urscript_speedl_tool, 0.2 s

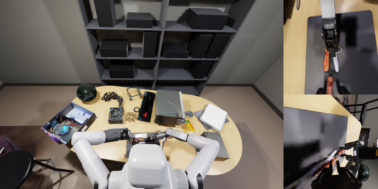R 71 1122 418, -82 57 -3, -57 -82 -2, 11. L -23 1139 421, 28 95 16, 4 16 -99, 27. Camera 1172, 2 74 67, 100 -3 0

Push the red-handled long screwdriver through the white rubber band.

speedl(in_tool([0.000, -0.001, -0.040, 0.00, 0.00, 0.00]), a=5) # right
rq_move(219) # right
speedl(in_tool([-0.008, -0.011, -0.059, 0.00, 0.00, 0.00]), a=5) # left
rq_move(157) # left
